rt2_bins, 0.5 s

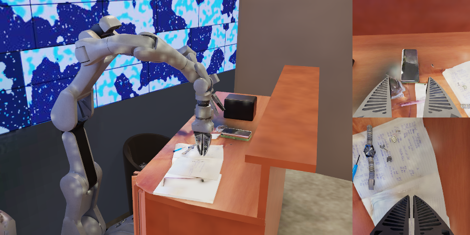R 538 -85 58, 3 -4 -100, 99 -10 3, 9. L 524 310 137, 58 -6 -81, -8 -100 1, 95. Camera 966 -1674 837, -31 89 -34, 94 33 0

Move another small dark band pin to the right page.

0 111 169 130 123 130 193 232 128 128 128 128 128 128 51
